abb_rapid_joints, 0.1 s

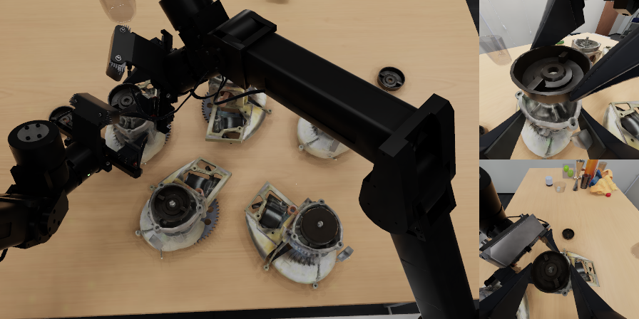R joints 43 131 119 -34 -35 -34, 375 160 163, 0 81 -58, 100 -1 -1, 54. L joints -8 87 24 43 23 10, 367 178 88, 77 -52 -37, -56 -83 0, 68. Camera 10 6 709, 42 -3 -91, -4 -100 1
T_ROB_R: MoveAbsJ [43.0,130.7,119.1,-34.2,-35.1,-34.0], vmax, fine, tool0;
T_ROB_R: g_MoveTo 53.8;
T_ROB_L: MoveAbsJ [-8.2,87.2,23.6,42.6,23.5,9.6], vmax, fine, tool0;
T_ROB_L: g_MoveTo 68.3;

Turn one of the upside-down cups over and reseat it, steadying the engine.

T_ROB_R: MoveAbsJ [43.0,131.1,119.1,-33.9,-34.4,-33.4], vmax, fine, tool0;
T_ROB_R: g_MoveTo 12.8;
T_ROB_L: g_MoveTo 53.4;
